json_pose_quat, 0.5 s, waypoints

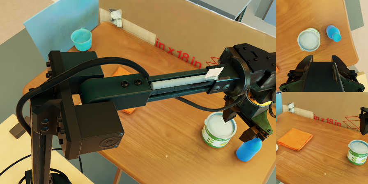R 303 -197 134, 0 0 -100, -39 -92 0, 37. Camera 16 -184 564, 45 34 -83, 60 -80 0
{"arm": {"position": [0.303, -0.197, 0.134], "rotation": [0.002, 0.980, -0.197, 0.000], "gripper": 0.037}}

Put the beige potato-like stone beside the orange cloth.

{"arm": {"position": [0.239, -0.005, 0.090], "rotation": [0.002, 0.981, -0.196, 0.002], "gripper": 0.051}}
